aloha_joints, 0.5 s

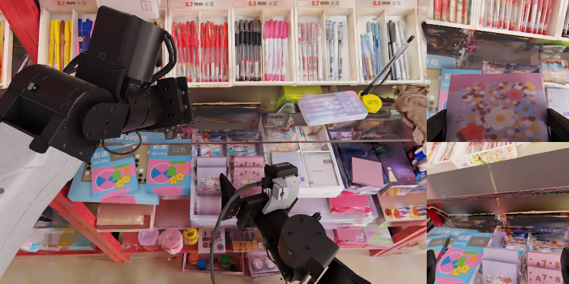R joints 43 47 17 23 23 15, 270 -66 221, 93 35 -10, 32 -92 -22, 97. L joints -28 83 101 -64 -9 -30, 340 82 346, 68 -18 -71, 0 -97 25, 74. Camera 5 8 712, 57 -2 -82, -2 -100 1
[-0.485, 1.452, 1.764, -1.115, -0.156, -0.517, 0.75, 0.752, 0.815, 0.294, 0.408, 0.393, 0.269, 0.99]

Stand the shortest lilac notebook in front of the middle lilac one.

[-0.369, 1.547, 2.000, -1.243, 0.228, -0.651, 0.69, 0.612, 0.841, 0.382, 0.600, 0.026, 0.292, 1.00]
